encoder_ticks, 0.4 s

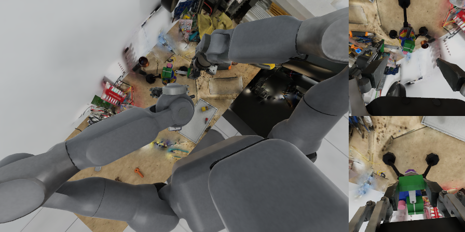R joints -97 -75 48 113 -59 23 14, 430 -97 244, 15 20 -97, -86 52 -2, 46. L joints -72 -57 76 -130 -2 -15 69, 366 36 381, 43 -10 -90, 30 95 3, 87. Camera 172 95 1094, 11 -5 -99, -39 -92 0
948,1192,2597,3331,1374,2310,2206,46,1226,1405,2908,569,2020,1876,2835,87

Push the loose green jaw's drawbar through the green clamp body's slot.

903,1217,2626,3321,1363,2323,2172,0,1226,1405,2908,569,2020,1876,2835,88
